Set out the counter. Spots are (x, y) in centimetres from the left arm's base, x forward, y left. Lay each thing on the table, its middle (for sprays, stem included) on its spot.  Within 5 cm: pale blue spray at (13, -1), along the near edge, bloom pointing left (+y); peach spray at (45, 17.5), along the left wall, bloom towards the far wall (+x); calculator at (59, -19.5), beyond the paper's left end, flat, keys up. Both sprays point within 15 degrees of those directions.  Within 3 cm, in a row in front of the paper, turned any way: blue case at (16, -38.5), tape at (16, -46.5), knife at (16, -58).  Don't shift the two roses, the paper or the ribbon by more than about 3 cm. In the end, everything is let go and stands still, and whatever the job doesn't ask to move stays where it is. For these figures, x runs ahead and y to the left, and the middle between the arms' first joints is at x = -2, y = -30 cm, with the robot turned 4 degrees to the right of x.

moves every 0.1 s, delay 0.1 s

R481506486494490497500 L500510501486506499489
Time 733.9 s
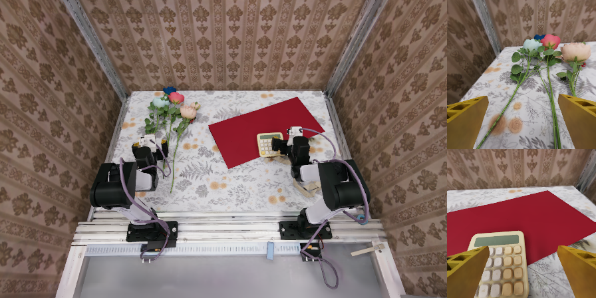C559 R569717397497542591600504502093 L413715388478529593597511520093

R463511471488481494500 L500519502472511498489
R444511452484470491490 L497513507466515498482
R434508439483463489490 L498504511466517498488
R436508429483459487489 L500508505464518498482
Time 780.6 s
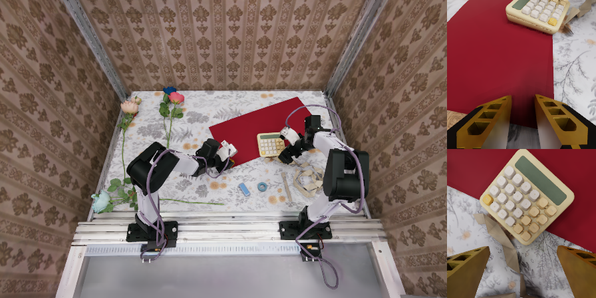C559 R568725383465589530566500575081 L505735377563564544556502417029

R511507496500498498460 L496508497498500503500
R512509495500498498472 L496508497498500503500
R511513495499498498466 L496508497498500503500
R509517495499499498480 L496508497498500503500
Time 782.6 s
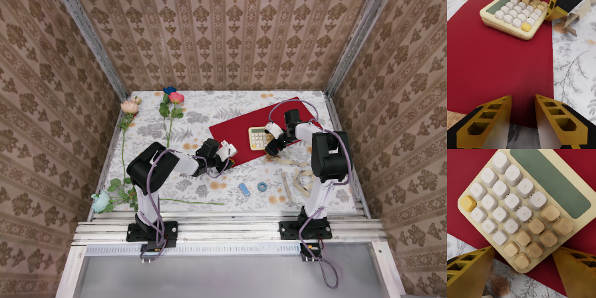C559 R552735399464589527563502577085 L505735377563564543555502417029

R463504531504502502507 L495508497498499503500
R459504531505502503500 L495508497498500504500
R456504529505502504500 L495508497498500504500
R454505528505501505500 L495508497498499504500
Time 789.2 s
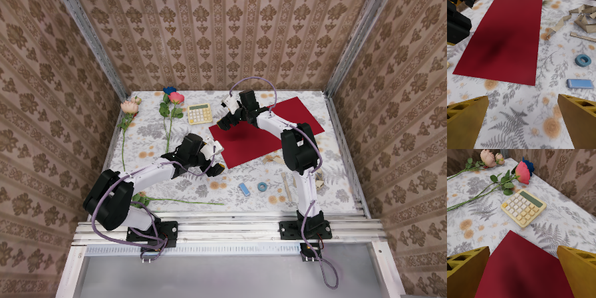C559 R495710423433559545556500583092 L490712366561567542555502417092

R500502501 L499502500
R500503501
R500505500
R500506499
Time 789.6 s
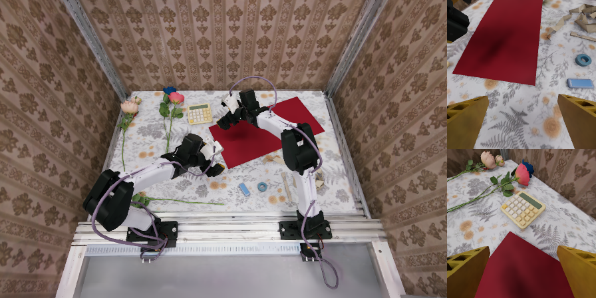C559 R495710424433558545556500583092 L490713366561567542556502417092

R501506499
R501506499
R501506499
R501506499
R501506499
R501506499
R501506499
R501506499
R500505499
R500505500
R500505500
R500504500
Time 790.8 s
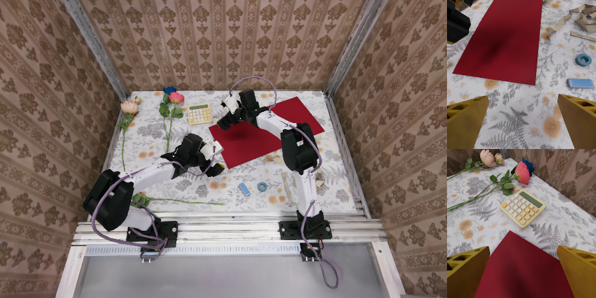C559 R495710423433559545556500583092 L490713366561567542556502417092

done
